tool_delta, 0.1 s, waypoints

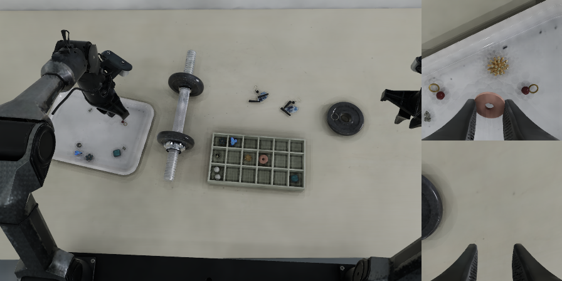R 433 749 336, 1 100 3, 93 0 -36, 26. L -262 807 397, 0 100 -2, 76 -1 -65, 20. Camera 855, -1 93 36, 100 1 0

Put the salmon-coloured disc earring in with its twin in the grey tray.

R500500500500500500499 L499500487500500501494
